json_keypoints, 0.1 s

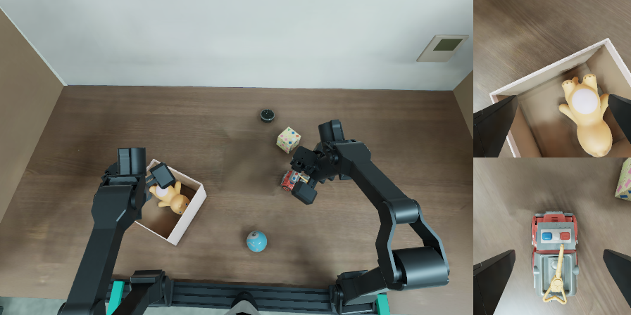R 328 -158 79, 17 29 -94, 87 -50 1, 86. L 252 306 155, 40 30 -86, 61 -80 1, 85. Camera 10 21 832, 45 3 -89, 3 -100 -2
{"right": {"points": [307.2, -192.2, 192.2, 281.6, -131.5, 78.8, 373.5, -184.3, 79.3]}, "left": {"points": [203.9, 270.3, 258.4, 284.4, 264.4, 155.1, 220.5, 348.1, 154.3]}}

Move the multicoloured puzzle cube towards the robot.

{"right": {"points": [334.9, -189.6, 234.7, 316.7, -125.8, 121.5, 402.5, -188.1, 122.2]}, "left": {"points": [203.8, 270.2, 258.4, 284.6, 264.3, 155.2, 220.2, 348.5, 154.4]}}
